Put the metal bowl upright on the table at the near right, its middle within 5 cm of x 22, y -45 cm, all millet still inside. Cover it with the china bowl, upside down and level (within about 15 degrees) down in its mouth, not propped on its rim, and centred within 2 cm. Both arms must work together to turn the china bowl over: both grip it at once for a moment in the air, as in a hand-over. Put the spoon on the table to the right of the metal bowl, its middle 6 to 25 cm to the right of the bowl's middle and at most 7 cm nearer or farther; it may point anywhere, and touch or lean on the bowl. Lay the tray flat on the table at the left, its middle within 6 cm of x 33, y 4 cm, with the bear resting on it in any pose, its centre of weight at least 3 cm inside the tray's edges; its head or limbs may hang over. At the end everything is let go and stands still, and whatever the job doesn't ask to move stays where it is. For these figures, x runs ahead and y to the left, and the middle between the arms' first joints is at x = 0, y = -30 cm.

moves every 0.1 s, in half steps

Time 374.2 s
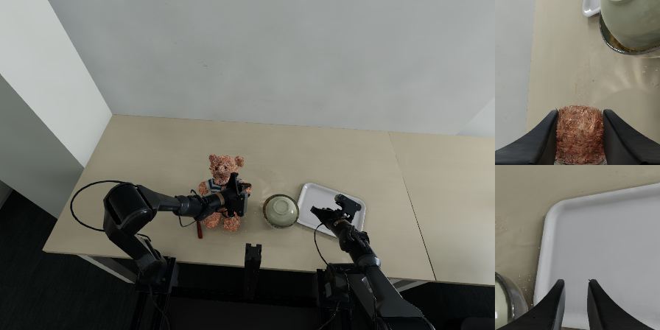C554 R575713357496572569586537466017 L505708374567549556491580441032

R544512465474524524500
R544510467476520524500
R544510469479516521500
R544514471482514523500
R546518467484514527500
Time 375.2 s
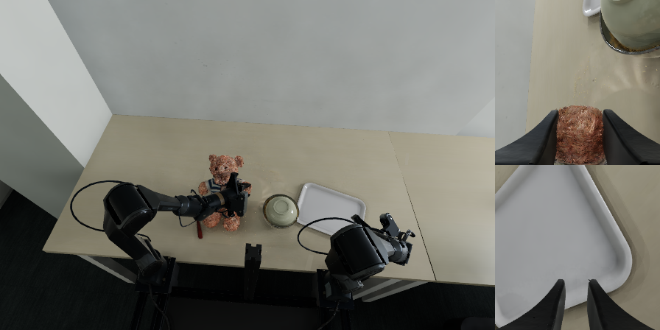C554 R601723339490583555549552430017 L505708374567549556491580441032

R528504466512506531500
R520502473512502525500
R514502475509498519500
R508502475507498518500
R505500480507496516500
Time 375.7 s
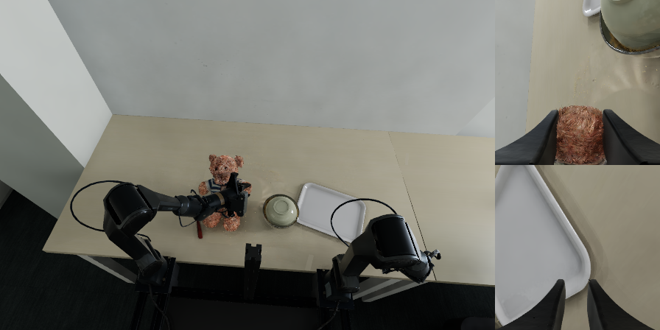C554 R608727332483579558535560428017 L505708374567549556491580441032

R501496486507496516500
R499494488509494513500
R497494490509494511500
R495494490509494511500
R495494492507496512500
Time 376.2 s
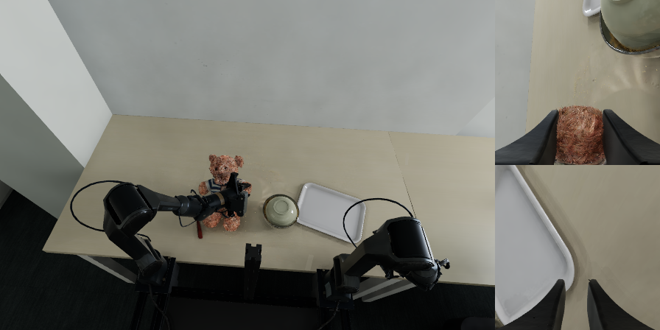C554 R610728329480578560530563428017 L505708374567549556491580441032

R496492494507496512500
R492490497507494510500
R488488501507494508500
R486488503507494508500
R486488503509494507500
R486488503509494507500
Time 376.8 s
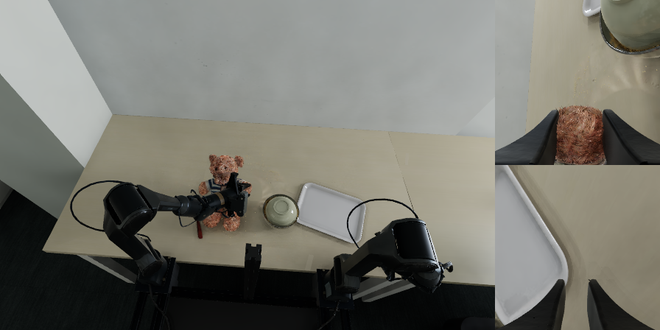C554 R611729328479578560529563428017 L505708374567549556491580441032

R486488505507494508500
R486486505506494506500
R486486505506494506500
R486486505506494506500
R486486505506494506500
R486486505506494506500
R490488503506494506500
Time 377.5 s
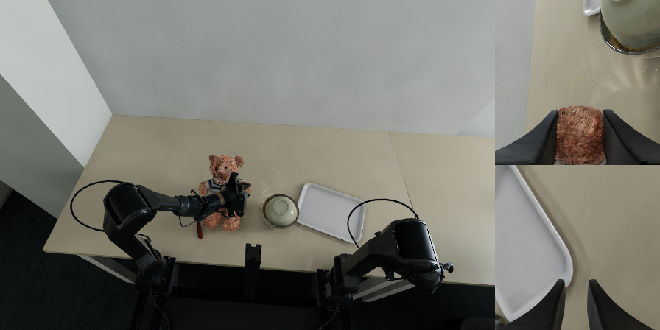C554 R610728329477576561529565430017 L505708374567549556491580441032

R494492502504496504500
R498496500
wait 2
R494504506
R491510511
R486522523
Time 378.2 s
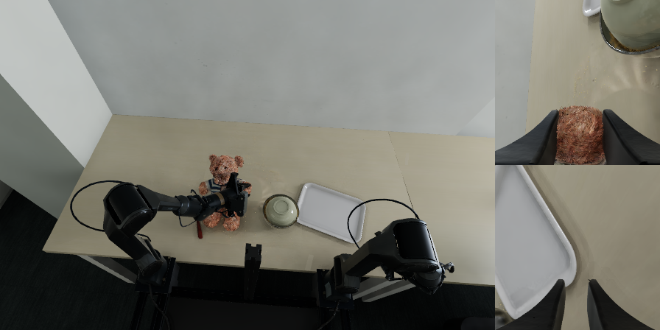C554 R609728329476575561529566431017 L505708374567549556491580441031

R480532533502502500500
R482528527
R486528525
R488526523
R487528521
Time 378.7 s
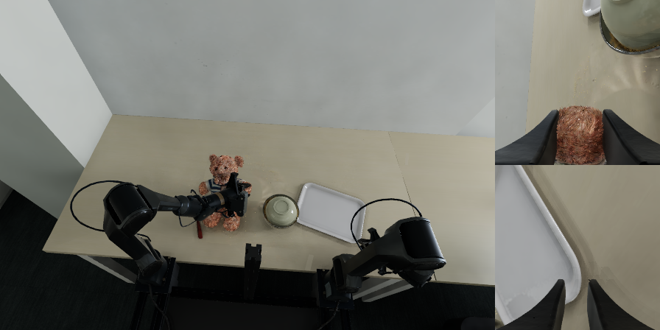C554 R607733334477575562529566431017 L505708374567549556491580441031

R489520513
R489518511
R489516513
R487518515
R489516511
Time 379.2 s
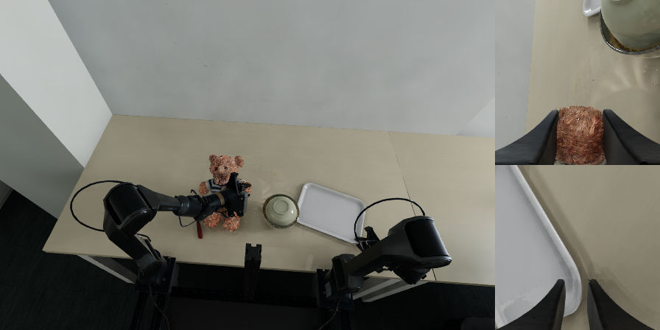C554 R606735337477575562530566431017 L505708374567549556491580441031

R487514511
R487514513
R487512511
R488510507
R490506503
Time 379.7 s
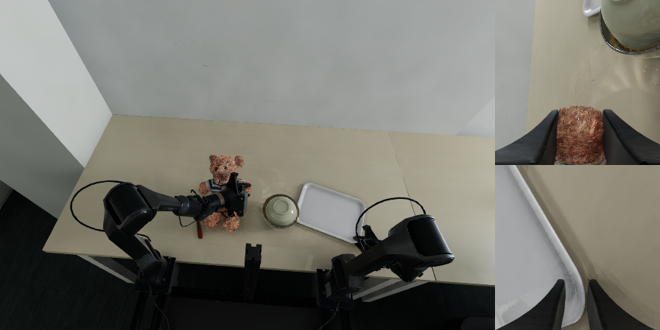C554 R606737338477575562530566431017 L505708374567549556491580441031

R490506501
R490506501
R490506501
R490506501
R490506501
R490506501
R492506499
R494506498
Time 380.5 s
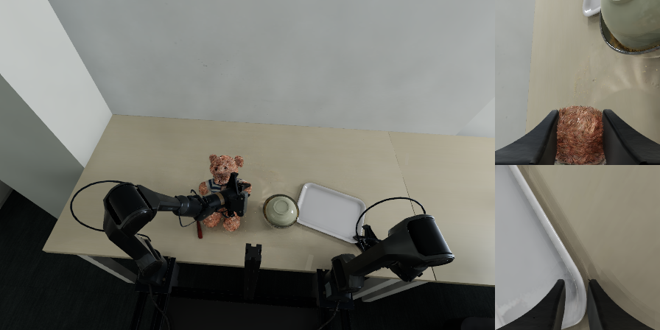C554 R606737339477575563530567431017 L505708374567549556491580441031

R494506498
R494506498
R494506498
R494506496
R494504496
R496504496
R496506496
R496504498
R494504498
R496504496498500502484
R496504496498500502484
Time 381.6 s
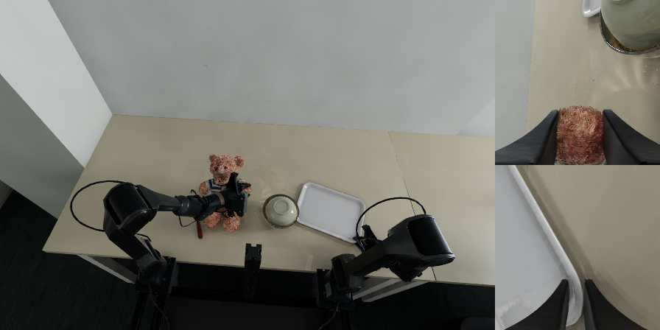C554 R605737339477575563531566432011 L505708374567549556491580441031

R496502498498502502490
R496504498496504504491
R494492502502508506491
R493480509507512508491
R491466517513518509491
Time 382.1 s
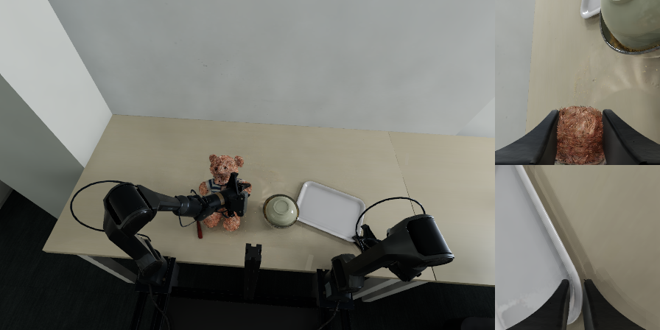C554 R604736340477573564530568433010 L505708374567549556491580441031

R492454523517522509491
R494440528523528510492
R494434534527532510493
R495424540533534510494
R491418545537534510494
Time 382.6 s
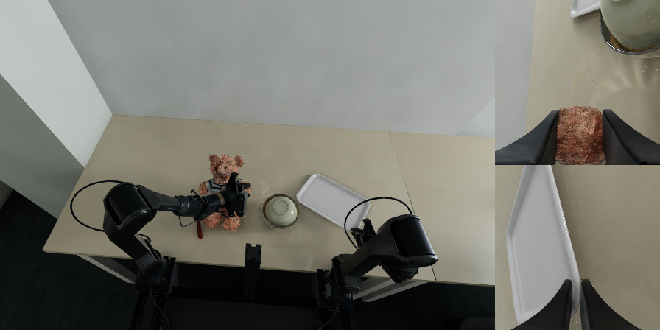C554 R601726345485563577514578439006 L505708374567549556491580441031

R494436534529524508495
R500458522520514507495
R501472514512506503495
R501476510510504501495
R501478510510504501495
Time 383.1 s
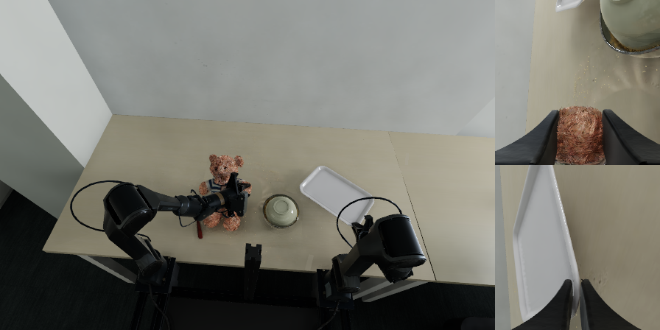C554 R601722347490558581509582443006 L505708374567549556491580441031

R499478510510502503495
R501478510510502503495
R501480510510502501495
R501478510510502501495
R501478508510502501495
R501480510510502501495
R501480510510502501495
R499478510510500501495
R499480510510500501495
R499480510510502501495
R493478519510498501495 L500496500
R486476527508496503495 L500490500
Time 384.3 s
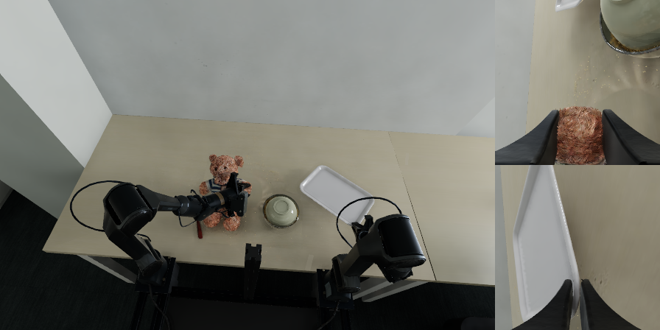C554 R601722348490557581508582443006 L505708374567549556491580441031

R471470548508488503495 L498476500
R458468565506482504495 L496466500498498498490
R470470554506488504495 L498474500
R470468556508488503495 L486474499496494498490
R468466564508484501495 L472470498494490496490
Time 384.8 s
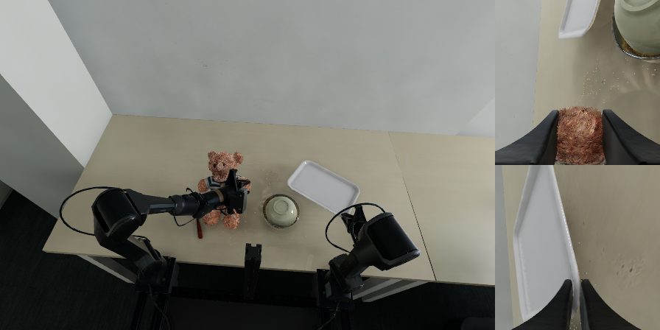C554 R592720357479558578513581443006 L504702374567548557493580440031

R468466562508484501495 L470472496492490497490
R462464565508484501495 L455476493490488497490
R457464569508482503495 L441482488486484495490
R455462571508482503495 L435488486484482495490
R449462572508480503495 L437490480481482493490
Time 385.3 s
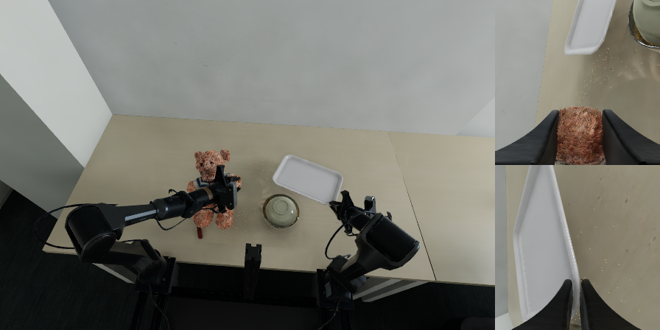C554 R581718368467559574522581445006 L495694373564548560503577436031

R443466570506480504495 L438490474479482491490
R439468570504478504495 L438490470479482489490
R456470555504486506495 L454496477483486491490
R454470553506486506495 L460498471481488491490
R444470558506484506495 L461496463479490489490
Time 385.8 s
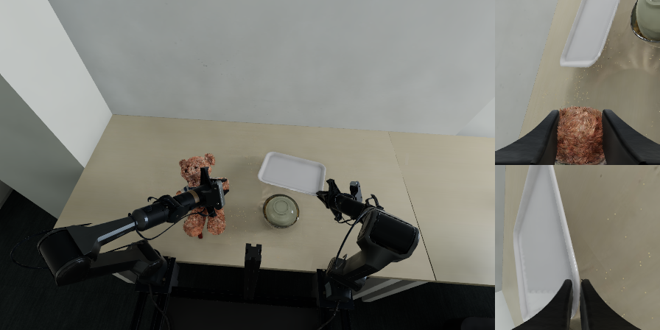C554 R570717378457561567530579447006 L485689368561550562515569429031

R432468565506480504495 L457492453477488488490
R449468552506486506495 L467500464481490489490
R445470550506486506495 L481508479486494495490
R437470550504484506495 L491512493492496499490
R426470557506480504495 L496510498
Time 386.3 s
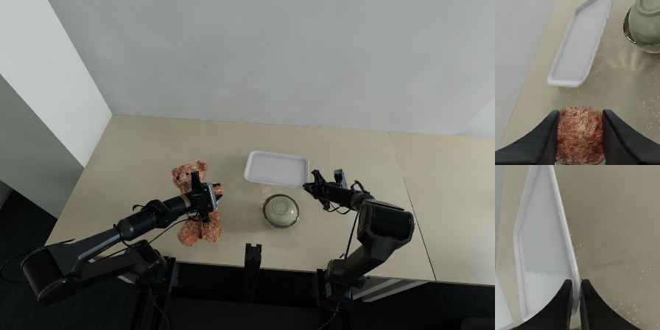C554 R558717386448562559537578450006 L480687363561551560521563425031

R441470546506486506495 L496510498
R439472542506484504495 L496510498
R431472543506484504495 L498508498
R419472548506480504495 L498508500
R434470539506484504495 L498508500
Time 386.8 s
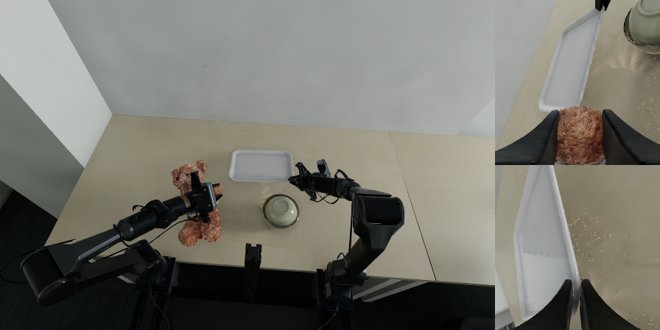C554 R544717393442562552544578455006 L480687363561551560522562425031

R434472535506484506495 L498508500
R426472533506482504495 L498508500
R416474538506482504495 L498508500
R432472531506484506495 L498508498
R430472527506484506495 L498508498
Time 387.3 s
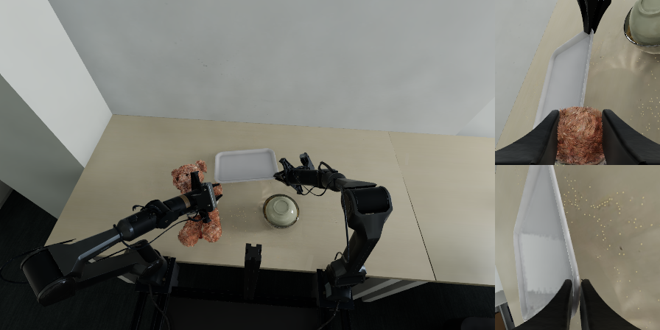C554 R530718398437563545549578460006 L480687363561551560523562425031

R424472527508484505495 L498508500
R412472530508482505495 L498506500
R427470523508486505495 L498506500
R427470521507486508495 L498506500
R421472521507486508495 L500506500
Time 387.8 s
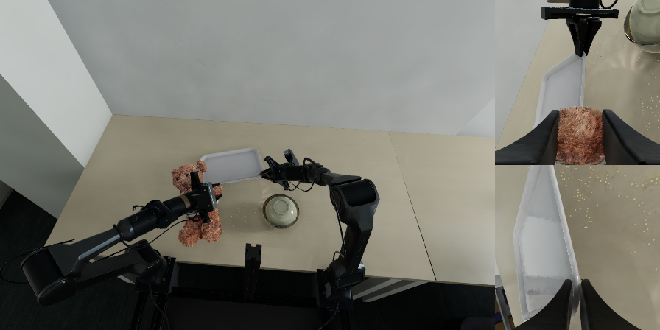C554 R516719401432563538553578466006 L480688363561551560523562425031

R411472524507484508495 L500506498
R427470519507488508495 L500506498
R427470513507488508495 L500506500
R419470514509486507495 L500506500
R411470516509486509495 L500506498
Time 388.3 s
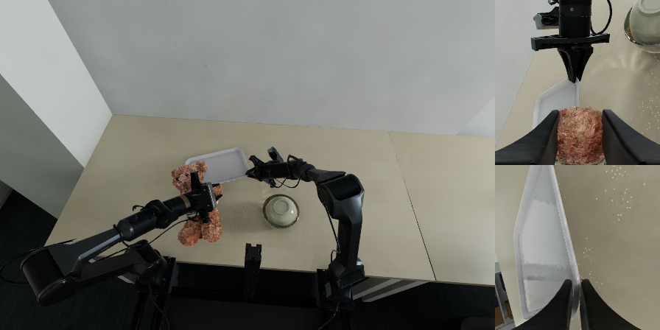C554 R501721402428562532555579472006 L480688363561551560523562425031

R427468513507488510495 L500506498
R426468509507488510495 L500506498
R418468510507488510495 L500506498
R408468510507488512495 L500506500
R424466507507490512495 L500506500
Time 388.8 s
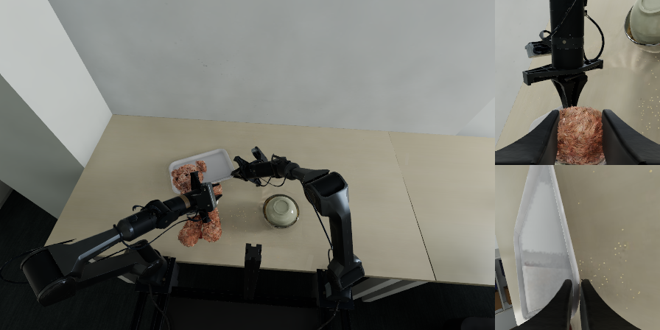C554 R486723402425560527555580477006 L480688363561551561523562425031

R424466505507490512495 L500506498
R418466506509488511495 L500506498
R408466506509488511495 L500506500
R426462507507492512495 L500506500
R424464503507490512495 L500506498
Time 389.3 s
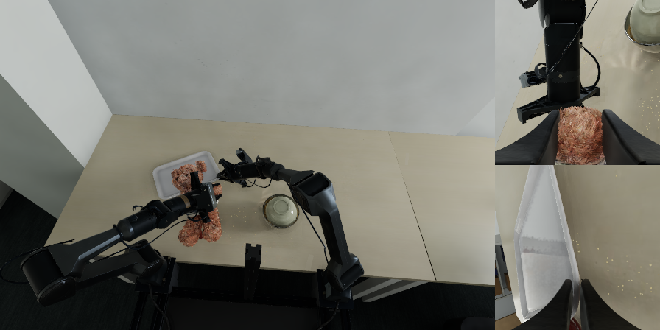C554 R471726401421558522555582483006 L480688363561551561523562425031

R420468503509490511495 L500506498
R416468506509490511495 L500506498
R426474505509490509495 L500506498
R438476502507492510495 L500506498
R452476505507494508495 L500506500
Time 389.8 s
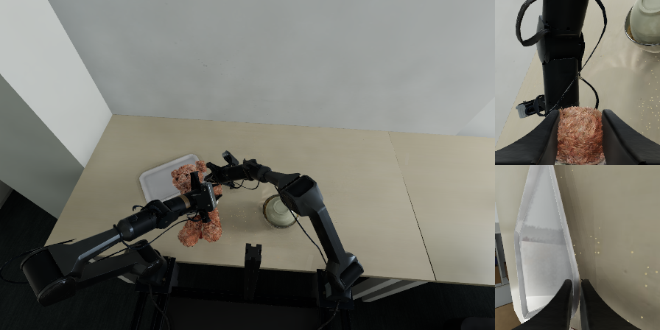C554 R458730400419556518555583488006 L480688363561551561523562425031

R464470506507496508495 L500506500
R475470510507498508495 L500506498
R483476509506498506495 L500506498
R487480509504500506495 L500506498
R487484509504500506495 L500506498
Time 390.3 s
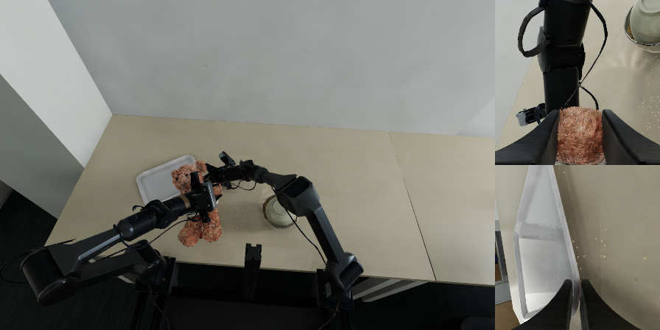C554 R456731401418555517554583489006 L480688363561551561523562425031

R488488507504500504495 L500506500
R488492507 L500506500
R488492507 L500506498
R490492505 L500506498
R492490505 L500506500
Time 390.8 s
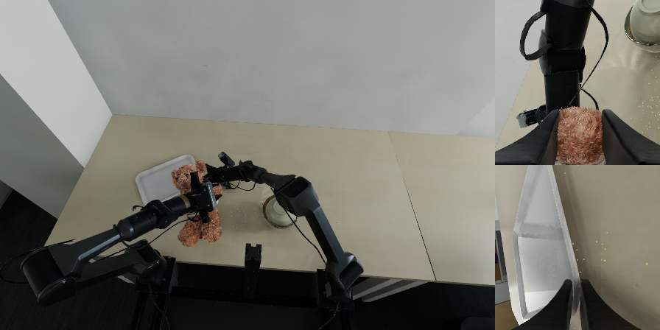C554 R455732401418555517554584490006 L480688363561552561523562425031

R492490505 L500506500
R492490505 L500504498
R492490505 L500504498
R492490505 L500506498
R492490505 L500506498
R492490505 L500504498
R494490502 L500506498
R496490502 L500506498
R496492502 L500504498
R496492500 L500504498
R498492500 L500506498
R498492500 L500506500
R498492500 L500504500
R498492500 L500504498
R498492500 L500506498
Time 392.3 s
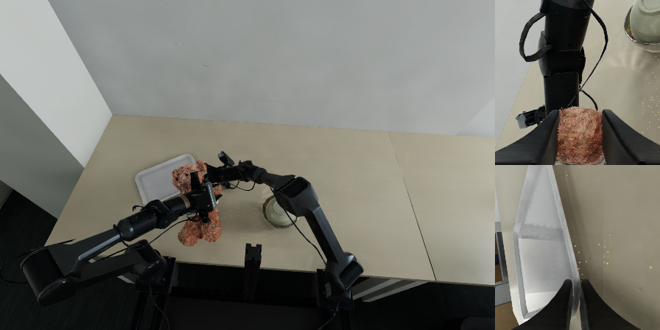C554 R454732402418554518553584490006 L480688363561552561523562425030

R498492500 L500506498
R498492500 L500504498
R498492500 L500504498
R498494500500498498514 L492504507498496502490
R498496500500498496511 L483504515496492504490
R500502500497500488507 L464504537494480506490
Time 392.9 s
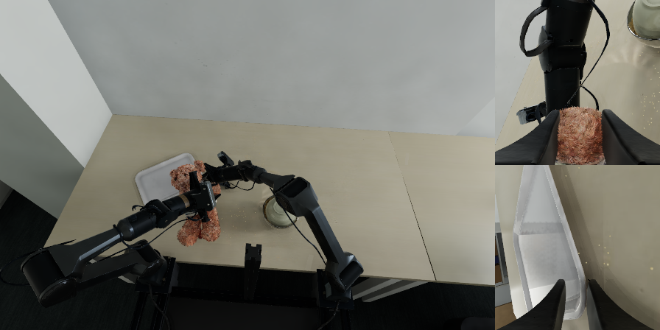C554 R454732402418555518554583489016 L478688364558553562524561425030

R502504498499498482500 L450502554493472509490
R502504500499500484500 L459500545495476508490
R504502502499500482500 L455502547495474508490
R504500506501500480500 L449504552493470511490
R505498508501500482500 L451502549493472509490
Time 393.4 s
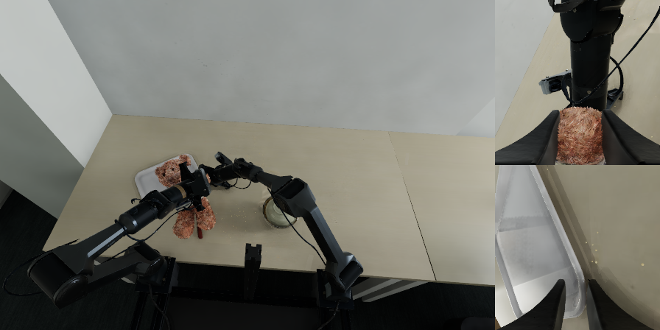C554 R454735401426565515564576487016 L468688375542558570536560429030

R506500504499500480500 L448502554493470511490
R508502501499500480500 L444504556493468511490
R508500501499500482500 L449504550493472509490
R522500500501500486500 L445504550493470511490
R534500498501500490500 L442504554493466511490
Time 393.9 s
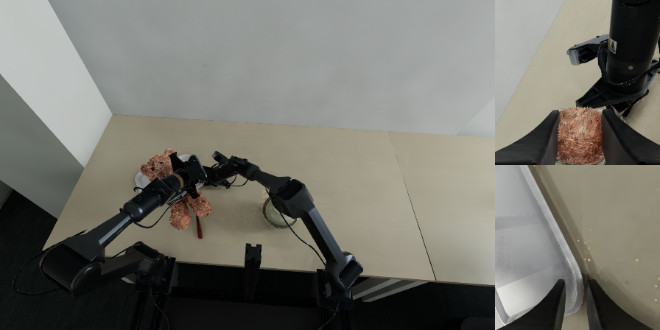C554 R455736400433573513572568486016 L457688386523563574546560435030

R534498498502500494500 L449506548495470510490
R536472500 L445506550495468510490
R542452503 L440508554495466512490
R539450507 L447506546495470510490
R541442491504498496500 L447508544495470510490
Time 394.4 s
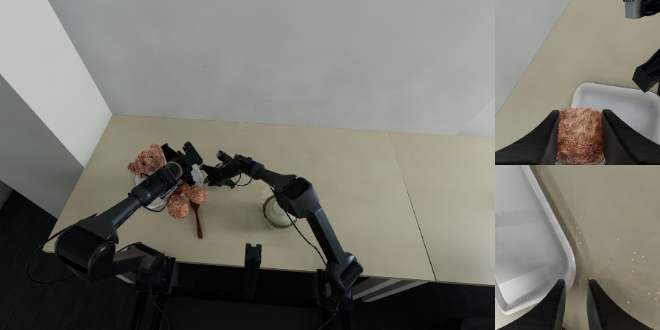C554 R460731398434574513573567487016 L447689397502566575556562445030

R548440473503492490500 L445510546495470510490
R550442467503490488500 L445510544497470510490
R549450455503488486500 L445510542497470512490
R548460443505486484500 L445510542499468512490
R548464433505486482500 L443510544499466512490
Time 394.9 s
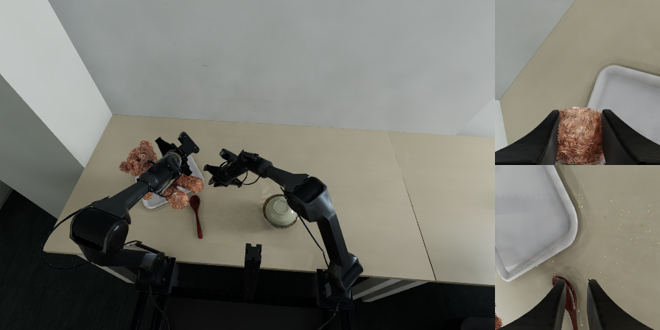C554 R468721389438578508578562493016 L437690406484566573562565455030

R527476422506482478500 L439512544499464512490
R508488415508480473500 L437512544499464514490
R499496422508482473500 L441512540499468514490
R485508431508484471500 L440512538501466514490
R474514438510484469500 L440512538501466514490
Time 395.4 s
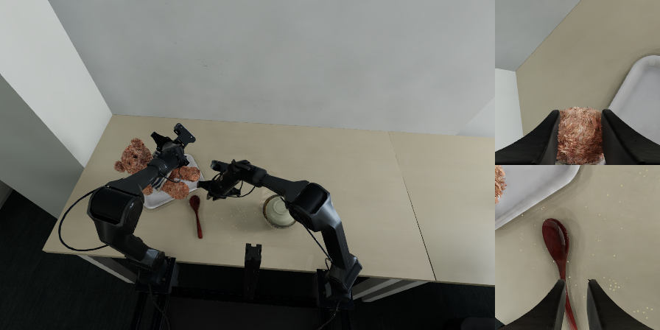C554 R466719372451587503587549507016 L427693416464564568566569470030

R466514448512486471500 L442512536501466514490
R463522450514486473500 L442512534501468514490
R461530453514486475500 L440512532503468516490
R459534453516484475500 L440512532503466516490
R476522472513490483500 L455506521501476512490
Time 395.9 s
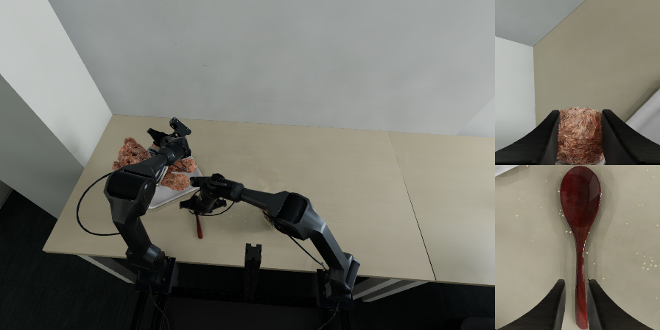C554 R456725359466594505592533522016 L418697425447560560566573484030

R493510492509496491500 L455512521503476512490
R505500510506500496500 L451518523503474514490
R509496519 L459516517503478514490
R509496517 L465522510501480512490
R509496517 L470522506501484510490
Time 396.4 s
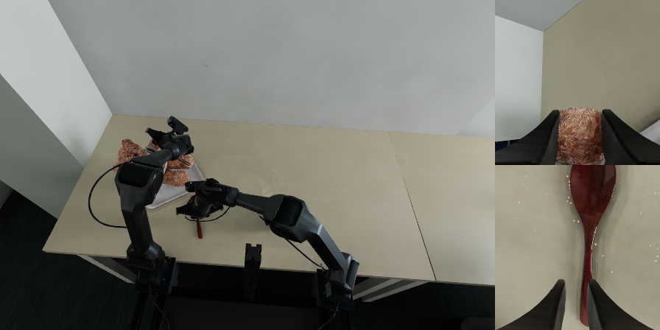C554 R455726357468594505592530524016 L412702430438557554564576493030

R509496517 L472524506501486510490
R509496517 L476522502501490510490
R509496517 L480516499501492508490
R509496517 L484512497501494508490
R509496517 L486512495499494508490
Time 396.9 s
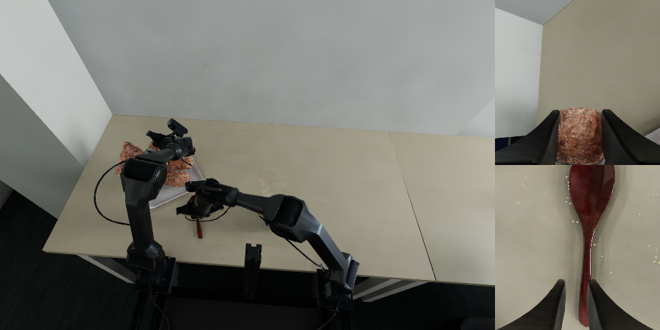C554 R456726358468595506592530525016 L410707431435556552563577497030

R507496516 L487514493498496506490
R505496512 L487514493498496506490
R502496506 L487512493498496506490
R500498504 L487508493498496506490
R500498504 L487506491496498506490
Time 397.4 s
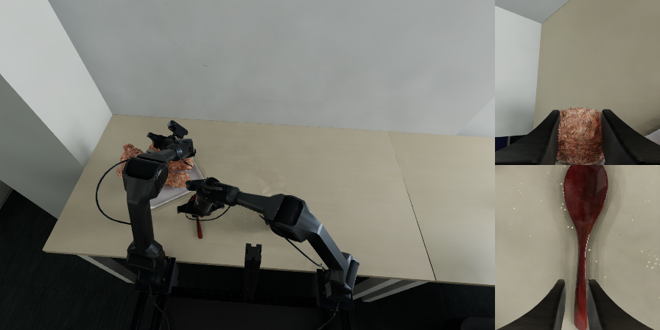C554 R456725359469595507593529525016 L410709431435555552563577498030

R500498504 L489502491496498506490
R502498502 L489502493496498506490
L489500493496498506490
L489500493498498506490
L489500493497498508490
L489500493496498506490
L489500493496498506490
L489500493496498506490
L489502493496498506490
L489502493496498506490
L489500493496498506490
L489500493496498506490
L489500493496498506490
L489500493496498506490
L489500493496498506490
L491500493498498506490
